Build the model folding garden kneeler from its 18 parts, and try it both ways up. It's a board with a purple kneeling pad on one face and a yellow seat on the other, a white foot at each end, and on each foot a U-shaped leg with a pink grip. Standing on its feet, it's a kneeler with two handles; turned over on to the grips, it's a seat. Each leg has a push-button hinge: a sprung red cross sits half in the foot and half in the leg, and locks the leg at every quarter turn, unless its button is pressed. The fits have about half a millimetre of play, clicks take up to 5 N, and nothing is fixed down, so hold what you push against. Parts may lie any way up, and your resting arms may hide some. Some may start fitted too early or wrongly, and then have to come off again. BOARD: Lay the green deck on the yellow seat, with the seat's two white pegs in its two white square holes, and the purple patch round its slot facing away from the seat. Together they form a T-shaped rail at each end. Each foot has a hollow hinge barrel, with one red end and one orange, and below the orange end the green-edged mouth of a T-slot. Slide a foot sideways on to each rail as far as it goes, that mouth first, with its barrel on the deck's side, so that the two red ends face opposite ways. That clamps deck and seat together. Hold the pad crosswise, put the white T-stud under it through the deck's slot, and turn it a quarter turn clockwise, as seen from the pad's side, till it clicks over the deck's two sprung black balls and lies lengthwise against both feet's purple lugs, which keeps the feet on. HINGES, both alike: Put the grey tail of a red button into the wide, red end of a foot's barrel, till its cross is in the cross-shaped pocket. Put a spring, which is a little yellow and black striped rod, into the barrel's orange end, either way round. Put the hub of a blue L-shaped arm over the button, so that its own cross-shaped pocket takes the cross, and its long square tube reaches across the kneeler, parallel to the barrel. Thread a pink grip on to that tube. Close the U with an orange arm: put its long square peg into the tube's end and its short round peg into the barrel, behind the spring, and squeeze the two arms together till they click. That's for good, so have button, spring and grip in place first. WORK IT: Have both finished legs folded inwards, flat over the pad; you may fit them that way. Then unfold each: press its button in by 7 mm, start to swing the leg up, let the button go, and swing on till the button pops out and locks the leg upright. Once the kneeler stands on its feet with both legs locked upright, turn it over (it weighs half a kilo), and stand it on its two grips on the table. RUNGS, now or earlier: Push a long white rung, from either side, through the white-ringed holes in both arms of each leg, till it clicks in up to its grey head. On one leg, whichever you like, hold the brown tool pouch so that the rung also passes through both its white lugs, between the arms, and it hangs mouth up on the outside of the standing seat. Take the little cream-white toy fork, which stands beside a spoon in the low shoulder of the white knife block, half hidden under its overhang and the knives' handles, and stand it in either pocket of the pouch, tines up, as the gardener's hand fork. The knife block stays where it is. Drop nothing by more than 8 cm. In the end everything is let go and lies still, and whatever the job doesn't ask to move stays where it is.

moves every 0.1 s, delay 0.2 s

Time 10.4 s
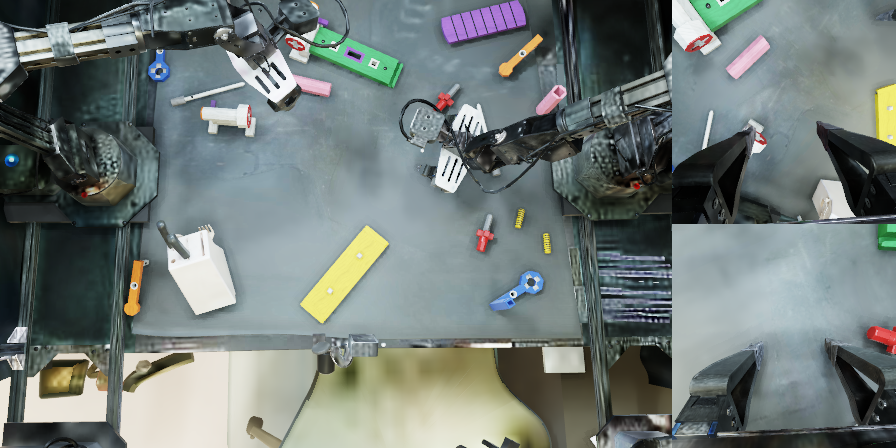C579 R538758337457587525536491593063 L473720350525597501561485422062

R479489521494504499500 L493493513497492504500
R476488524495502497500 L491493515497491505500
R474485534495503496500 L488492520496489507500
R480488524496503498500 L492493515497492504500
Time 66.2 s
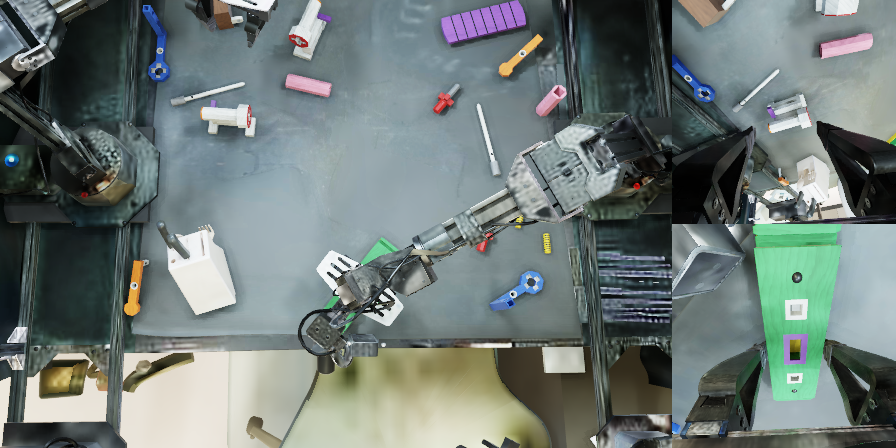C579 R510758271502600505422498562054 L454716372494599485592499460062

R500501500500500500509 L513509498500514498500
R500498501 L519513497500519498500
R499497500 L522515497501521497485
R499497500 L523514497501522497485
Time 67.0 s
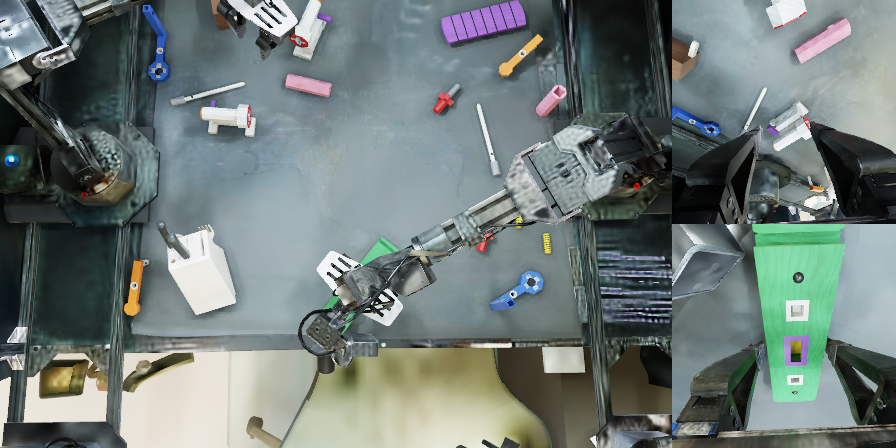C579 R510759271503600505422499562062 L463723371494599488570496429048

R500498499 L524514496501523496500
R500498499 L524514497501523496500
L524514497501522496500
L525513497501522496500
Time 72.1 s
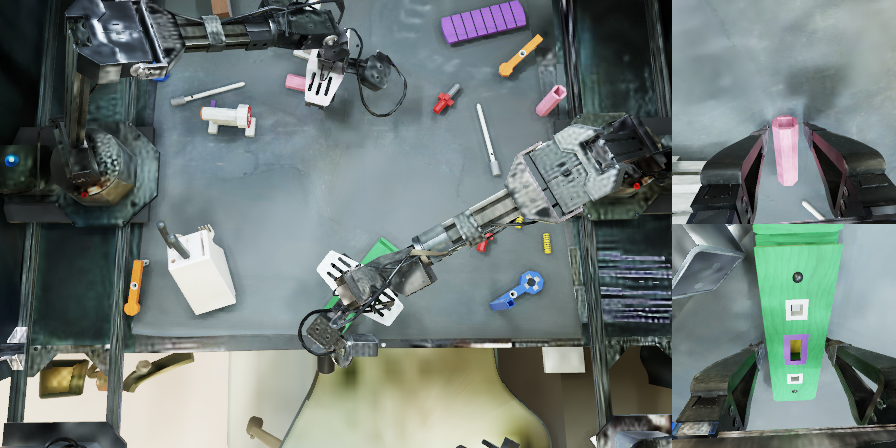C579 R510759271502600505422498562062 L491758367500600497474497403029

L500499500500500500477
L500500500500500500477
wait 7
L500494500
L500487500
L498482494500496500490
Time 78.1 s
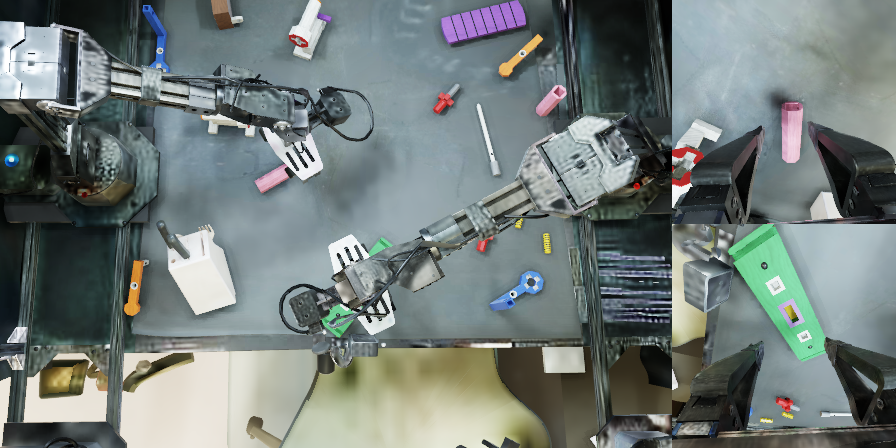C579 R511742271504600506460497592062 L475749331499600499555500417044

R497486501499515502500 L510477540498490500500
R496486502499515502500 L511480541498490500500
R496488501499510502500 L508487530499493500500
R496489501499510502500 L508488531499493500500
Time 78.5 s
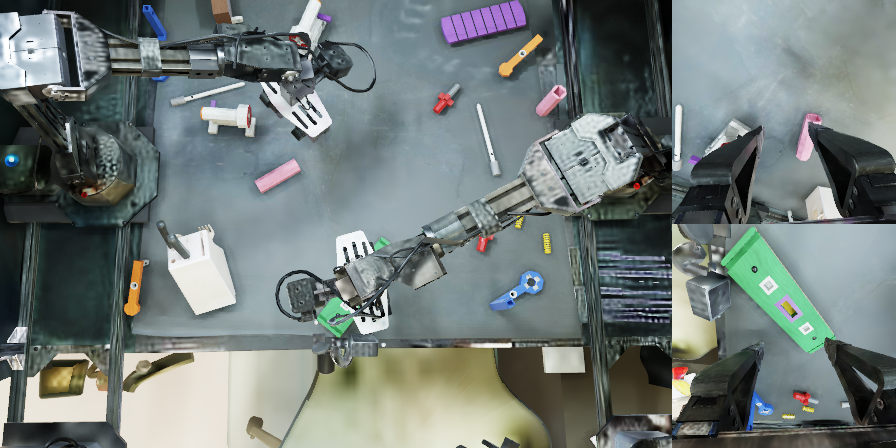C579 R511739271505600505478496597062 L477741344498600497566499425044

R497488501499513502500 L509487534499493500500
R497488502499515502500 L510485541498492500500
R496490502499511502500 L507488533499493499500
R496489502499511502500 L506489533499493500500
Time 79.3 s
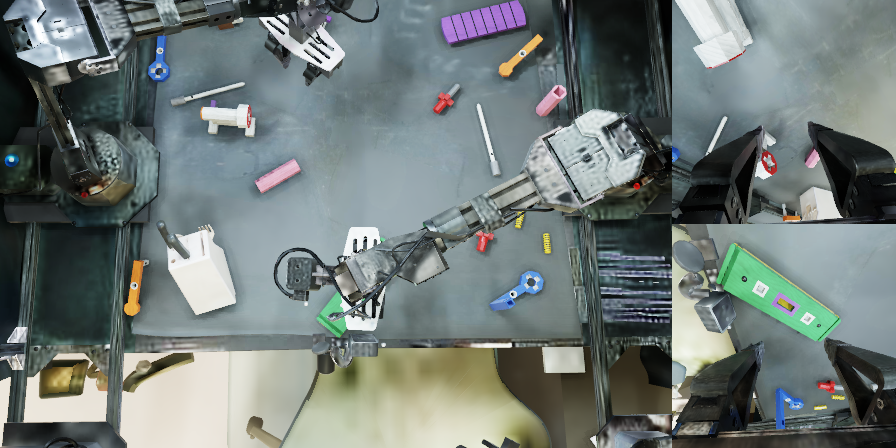C579 R511735271505600504506496600062 L480734366496600493578499437044

R497491501499512502500 L508489536499493500500
R497491502500514501500 L509488542499491500500
R497493503500510501500 L506490534499493500500
R497493502500511502500 L506491534499492500500
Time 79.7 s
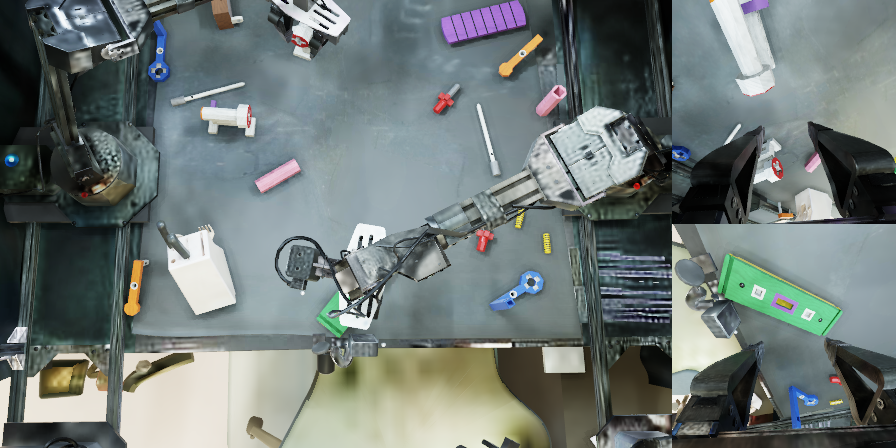C579 R511733271505600503521496598062 L482732377495599491583499444044

R497492502499513502500 L507492537499490500500
R497492502499515502500 L508491542499488500500
R498495503500510501500 L504492533499491499500
R498495503500513501500 L503498529499491499500
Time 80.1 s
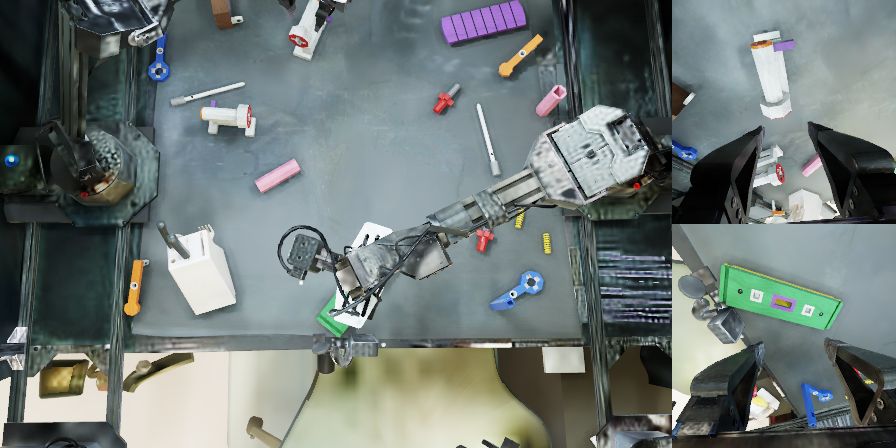C579 R511732271505600503535496594062 L484730389494599488588500452044

R499494503500518501500 L505505527499490499500
R499494504500522501500 L504508518499493499500
R500495505500523501500 L501508511500496499500
R500497505500523500500 L501501506501498499500
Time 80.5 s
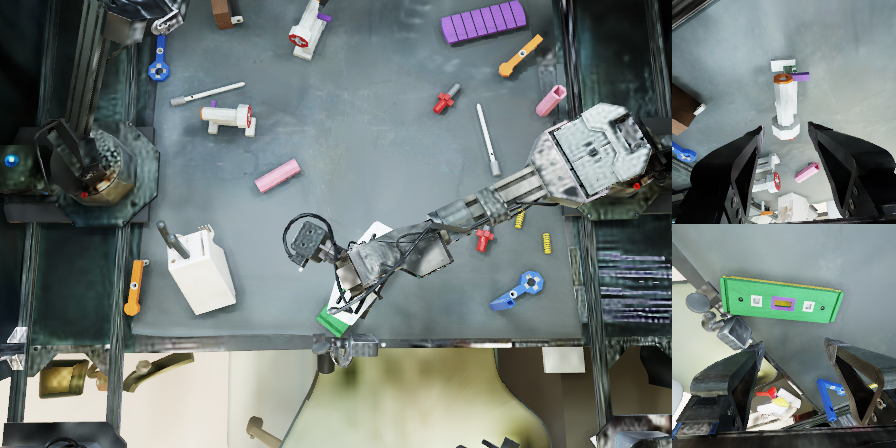C579 R511730271504600502552496585062 L484733398494599485592500462044

R500497504500523501500 L501499505
R500499504500523501500 L500498505
R500500504500523501500 L500497506
R500501504500523500500 L500497506
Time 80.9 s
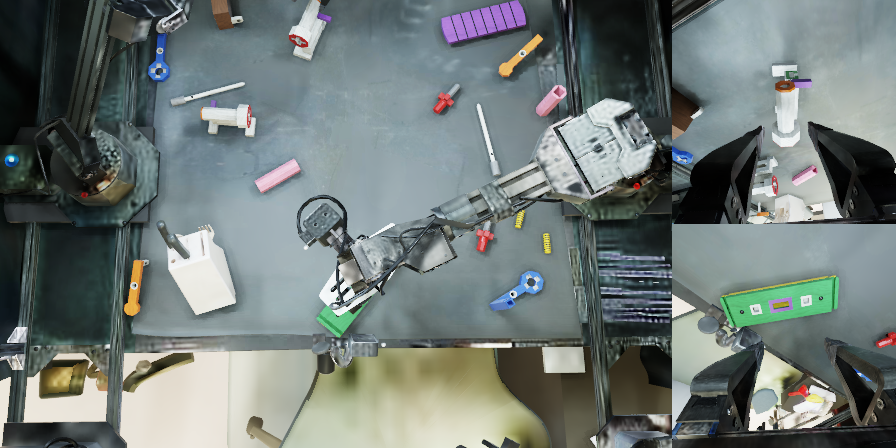C579 R511729272504600501574496567062 L485734398494599484593500464044

R500501504500523500500 L500497506
R500503505500523500500 L500497506
R500504504500522501500 L500497506
R500505504500522501500 L500497506
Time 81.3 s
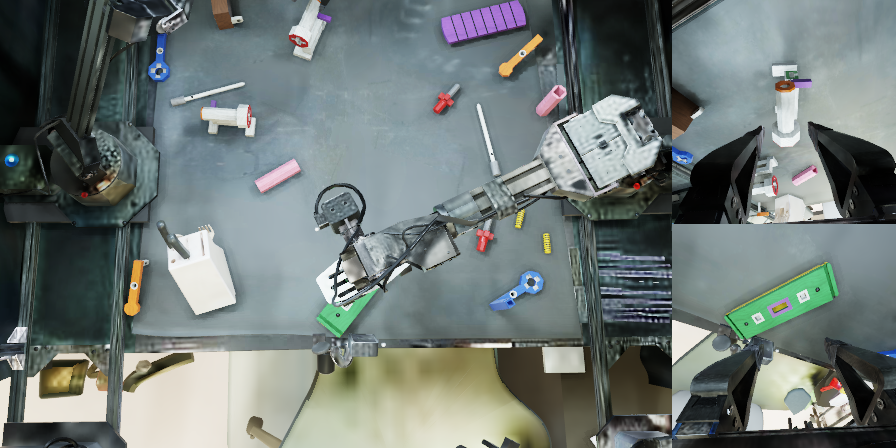C579 R511730273504600500590497543062 L485734398494599484593500464044

R499505504500523501500 L500497506
R500507505500523500500 L500497506
R500509505500523500500 L500497506
R500509505500523500500 L500497506
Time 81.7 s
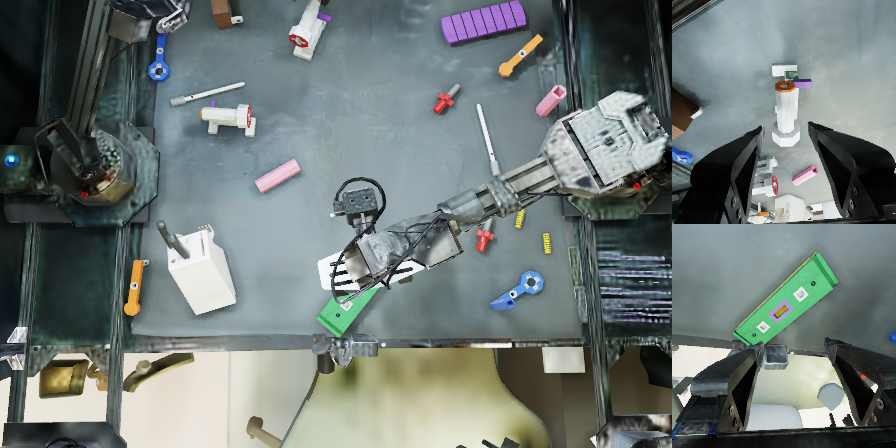C579 R511731273502600499599498516062 L485734398494599484593500464044

R500510504501523500500 L500497506
R500511505501522500500 L500497506
R501512504501522500500 L500497506
R501513504500523500500 L500497506
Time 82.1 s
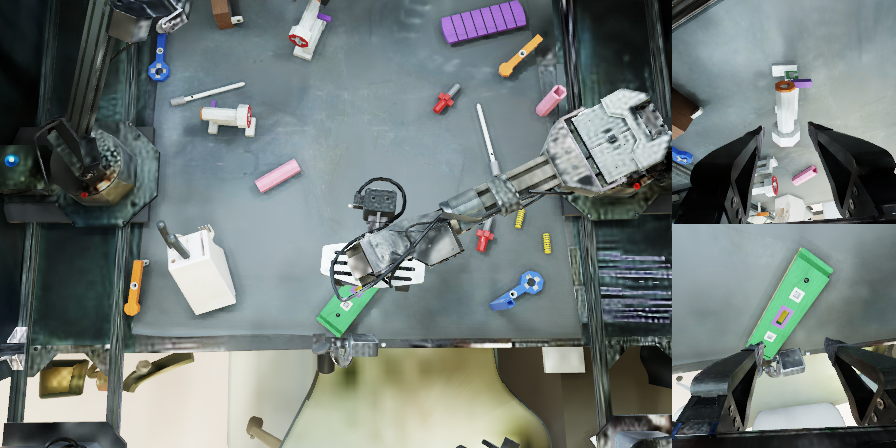C579 R511734274502600499599498486062 L485734398494599484593500464044

R501513503500523500500 L500497506
R501516503500522500500 L500497506
R501517503501522499500 L500496506
R501518503501517499500 L500497506
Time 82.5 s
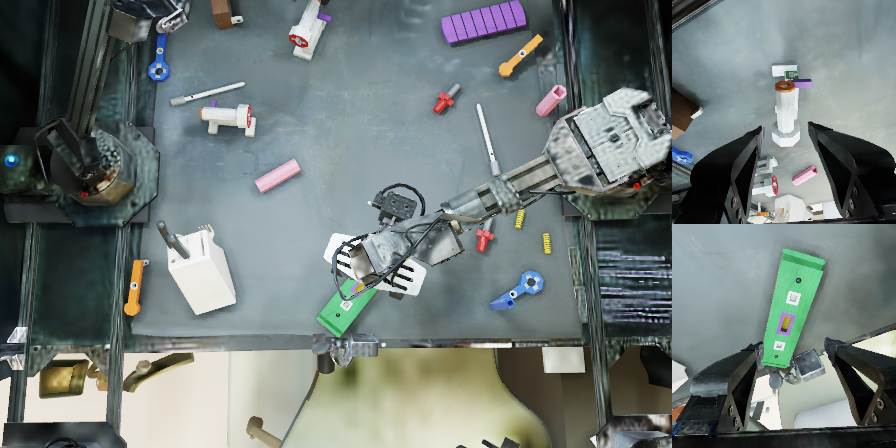C579 R511738275500600499591499459062 L485734398494599484593500464044

R501519503501511499500 L500497506
R501519503501507499500 L500497506
R501518502501505499500 L500497506
R502516502501503498500 L500497506
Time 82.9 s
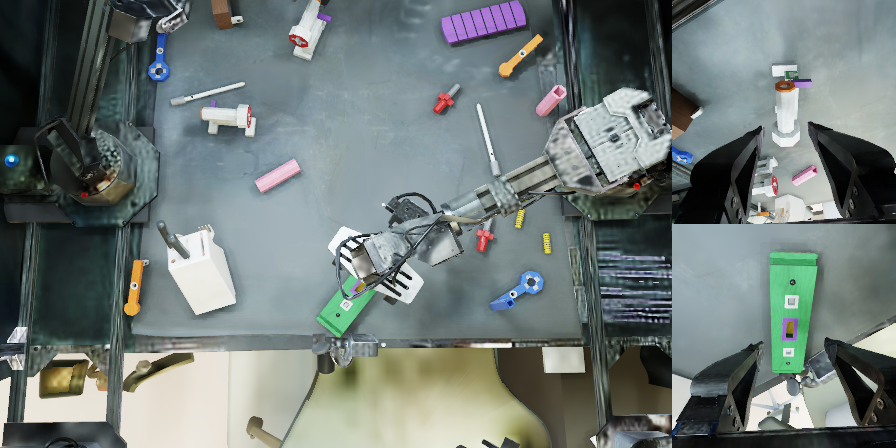C579 R511741275499600498581500442062 L485734398494599484593500464044

R503517502502502498500 L500497506
R503518502502501497500 L500497506
R502518503502501497500 L500497506
R503519502502500497500 L500497506
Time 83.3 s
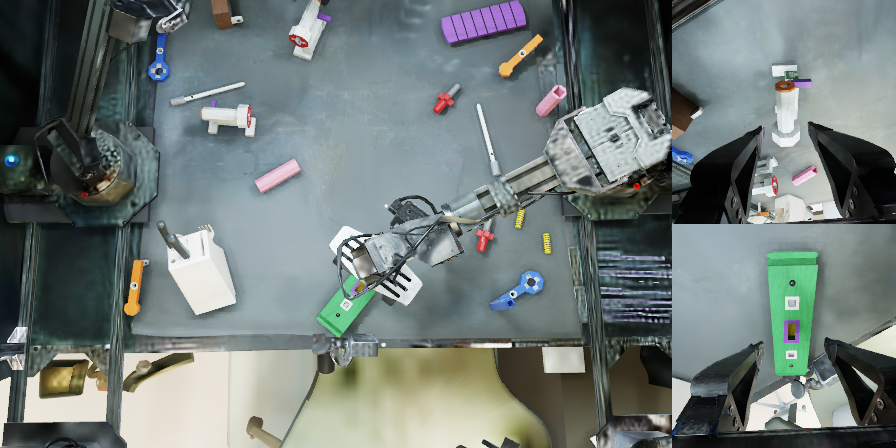C579 R511743275498600498579501439062 L485734398494599484593500464044

R503517502502500497500 L500497506
R503515503502500497500 L500497506
R503514502 L500496506
R503514503501501497500 L500497506
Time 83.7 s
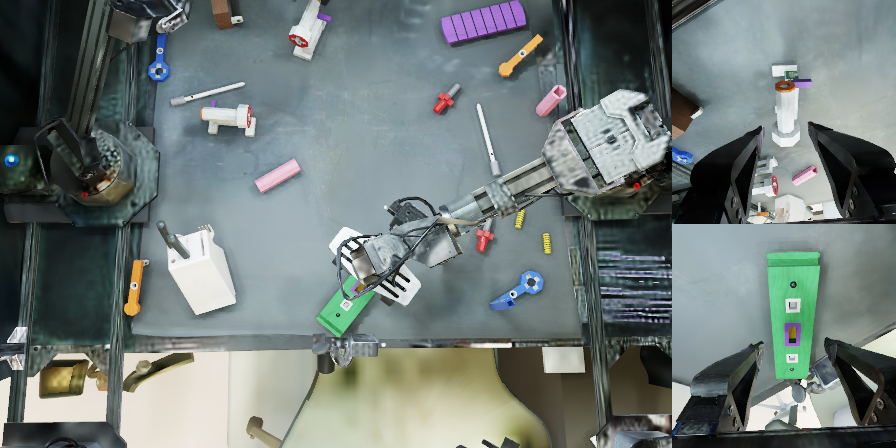C579 R511745275498600498579501439062 L485734398494599484593500464044

R503512502 L500497506
R504512503502500497500 L500497506
R502509502 L500497506
R502506501 L500497506
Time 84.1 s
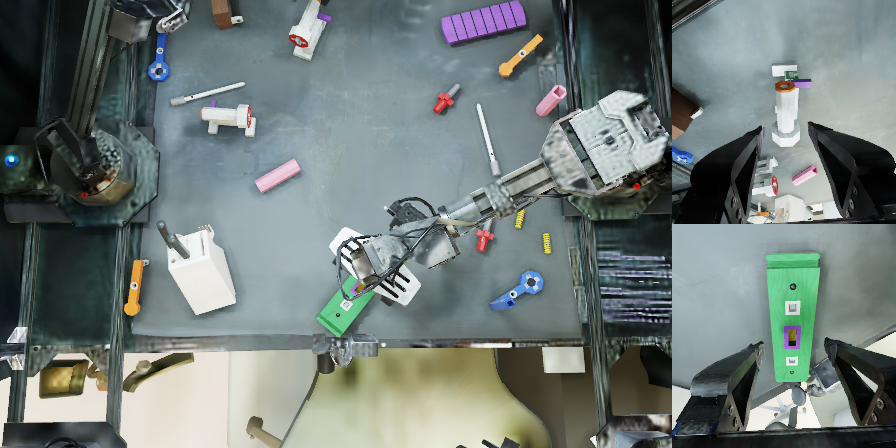C579 R511747275499600499579500438062 L485734398494599484593500464044

R501503501 L500497506
L500497506
L500497506
L500497506
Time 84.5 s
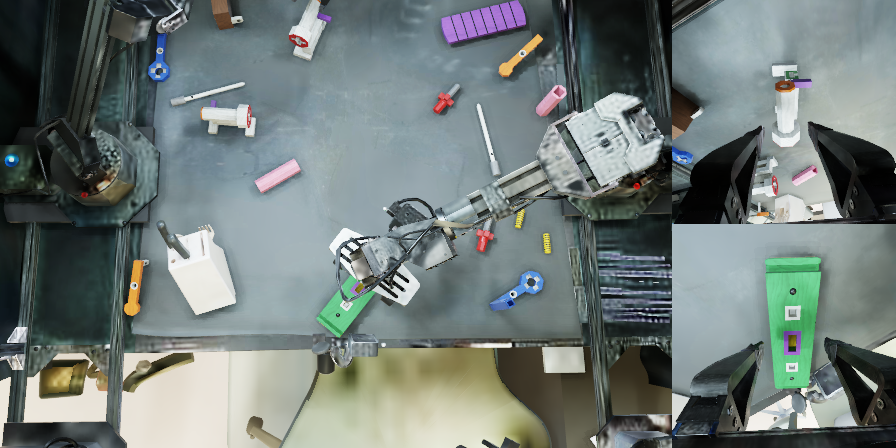C579 R512748276500600500579500439062 L485735398494599484593500464044

L500497506
L501502506
L501505507
L502512507501500498500
L501516508
L500516509
L498514508
L496512509
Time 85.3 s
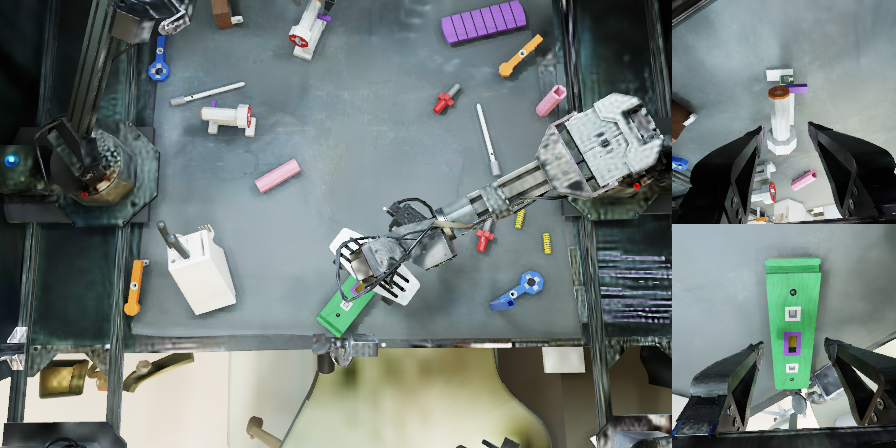C579 R512749276500600500579500438062 L486738398495599484593499463044

L495510509
L495506509501499499500
L495505509
L495506508
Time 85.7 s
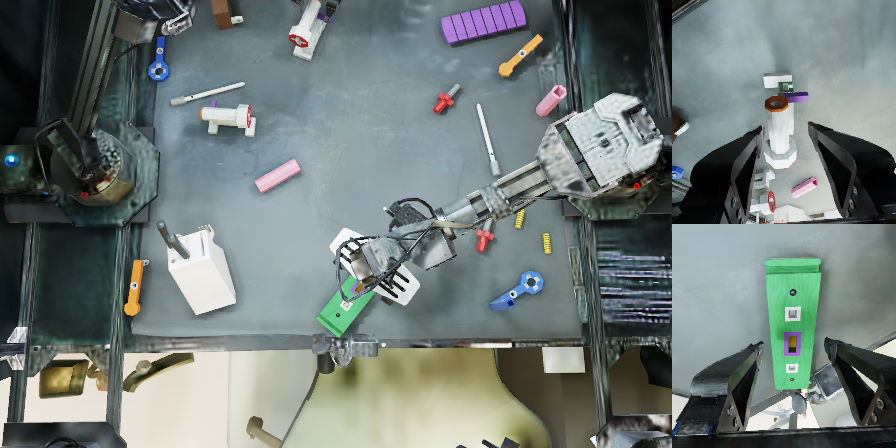C579 R512749276500600500579500438062 L487743397495599485593499463044

L496504508
L496502507
L496500507
L496499507
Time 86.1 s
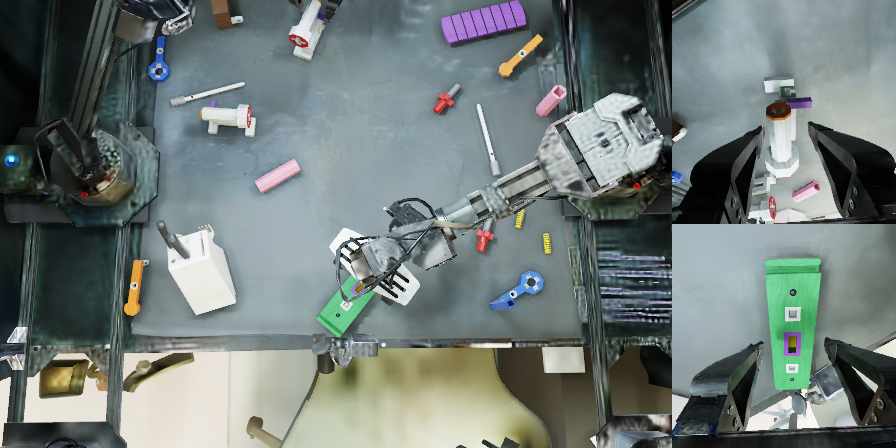C579 R512749276500600500579500438062 L486745398495599485593499462044

L497497507
L497498507501499499460
L496498507501499499460
L497497506501499499470
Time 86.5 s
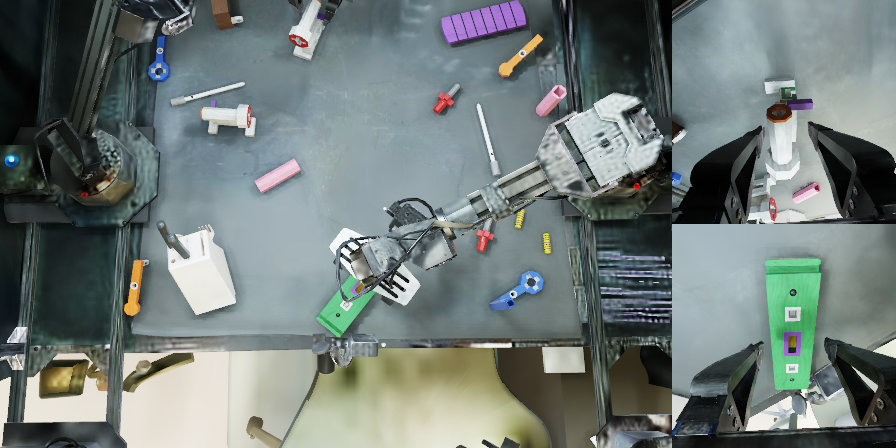C579 R512749276500600500579500438062 L486746398495599485593499462037

L497497506501499499481
L497498505501499500481
L497497505501499500481
L497497506
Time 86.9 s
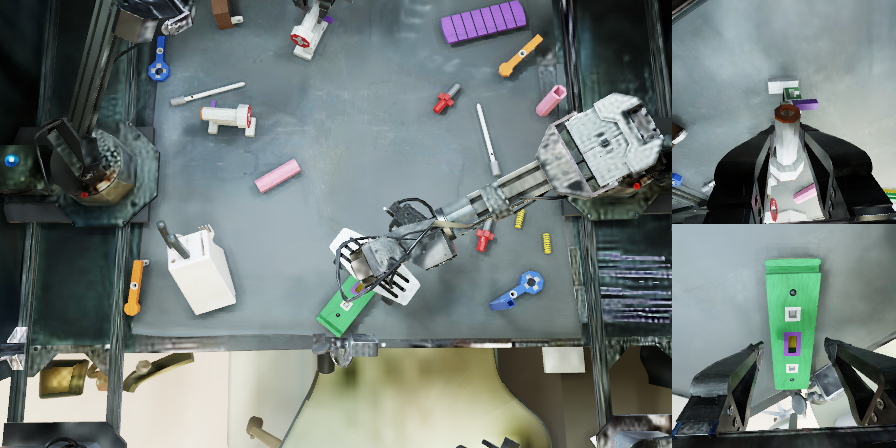C579 R512749276500600500579500438062 L486746398495599485592499462021

L497497506
L497497506
L498497505
L498497506
L497497506
L498497505
L498497506
L497497506
L497498505
L498497505
R499501500 L498497505
R500503500 L498497506
R500505500 L498497505
R500507500 L497498505
R500507500 L498497506
R500506500 L498497506
R500506500499500500500 L498498505
R500506499 L497497506
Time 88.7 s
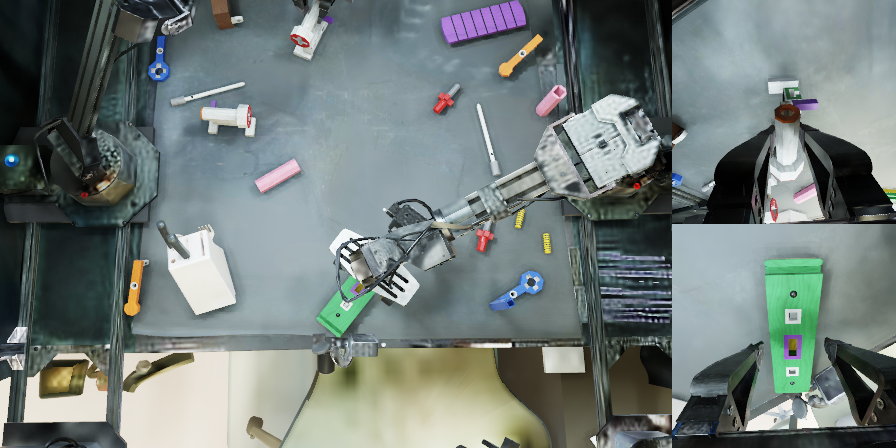C579 R512751276500600500579500438062 L486746398495599485592499462021

R500506500 L498497506
R499507500 L498497505
R500507500 L497498506
R499505500 L498497505
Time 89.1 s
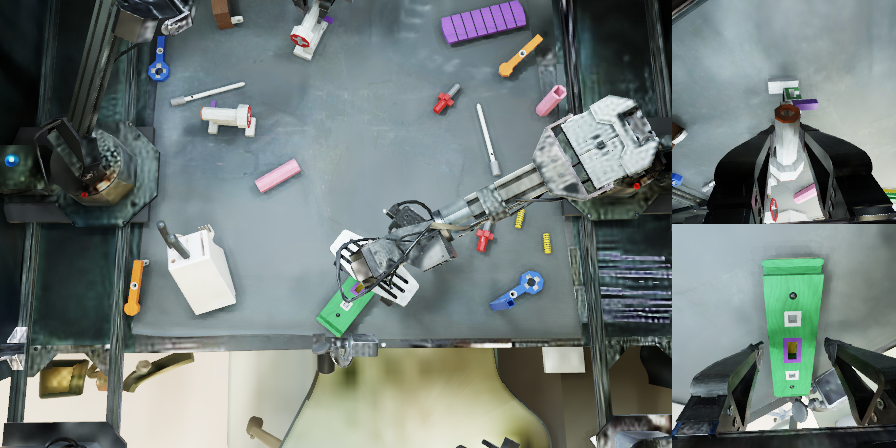C579 R512752276500600499579499438062 L486746398495599485592499462021

R500506500 L498497506
R500506500 L498497506
R500506500 L497498505
R500506500 L497498505
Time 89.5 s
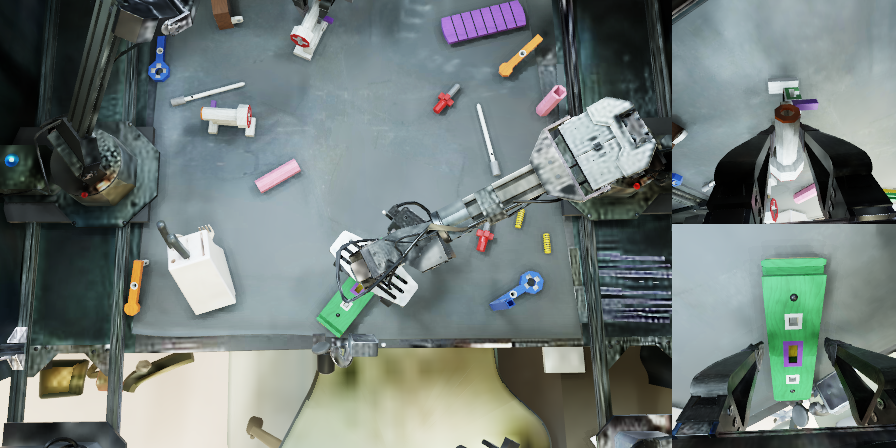C579 R511754275500600499579499438062 L486746398495599485592499462021

R500508500 L498497506
R500508501 L498497505
R500506501 L497498505
R500506501 L497498505
